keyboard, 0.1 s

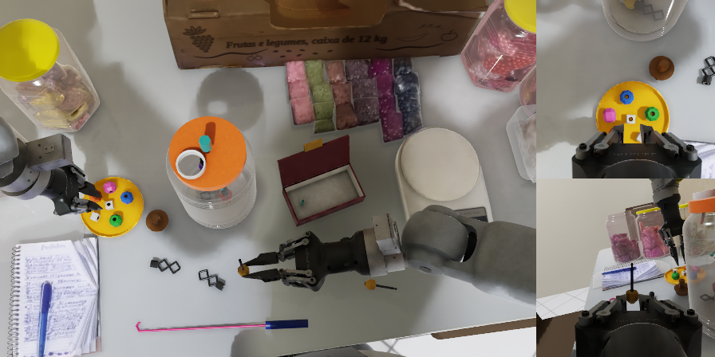R -31 866 142, -97 23 -10, -5 20 98, 17. L -307 935 277, 25 97 5, 21 -1 -98, 23. Camera 980, 0 95 33, 100 0 0

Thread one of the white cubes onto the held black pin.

R> x15 L> d2 f9
